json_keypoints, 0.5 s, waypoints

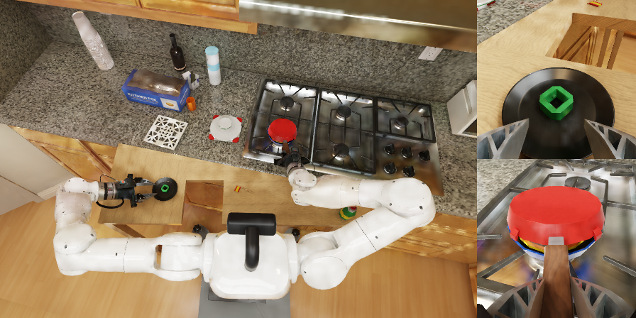R 473 -164 83, 83 7 -55, 9 -100 0, 22. L 302 417 27, 27 -79 -55, -95 -32 -1, 44. Camera -111 20 1102, 47 3 -88, 3 -100 -1
{"right": {"points": [372.7, -173.1, 148.2, 471.0, -143.6, 82.7, 474.6, -185.2, 82.7]}, "left": {"points": [270.2, 511.2, 93.1, 272.0, 406.4, 26.4, 332.9, 427.0, 26.7]}}

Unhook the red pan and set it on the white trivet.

{"right": {"points": [449.4, -165.9, 270.1, 512.7, -150.6, 168.7, 514.3, -171.1, 168.8]}, "left": {"points": [270.1, 511.2, 93.1, 271.0, 406.1, 26.3, 333.6, 427.2, 26.6]}}
